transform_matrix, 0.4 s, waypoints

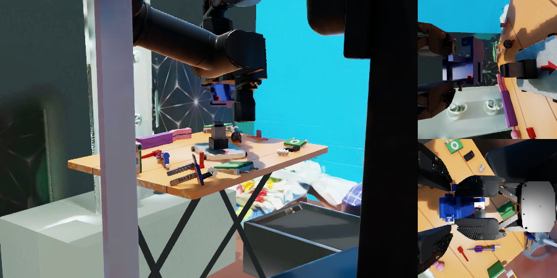R 388 -2 188, -26 13 -96, 38 93 2, 65. L 369 5 188, 89 -36 -27, 39 92 4, 42. Camera -696 858 311, 78 -60 -20, -61 -79 0
right matrix: -0.889 0.378 -0.257 0.388 0.356 0.926 0.130 -0.002 0.287 0.024 -0.958 0.188; gripper: 0.065
left matrix: -0.239 0.387 0.891 0.369 0.138 0.921 -0.363 0.005 -0.961 0.036 -0.274 0.188; gripper: 0.042

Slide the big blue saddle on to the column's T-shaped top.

right matrix: -0.890 0.378 -0.256 0.386 0.358 0.926 0.123 -0.001 0.283 0.017 -0.959 0.180; gripper: 0.025
left matrix: -0.239 0.386 0.891 0.369 0.138 0.922 -0.362 0.005 -0.961 0.036 -0.274 0.188; gripper: 0.000
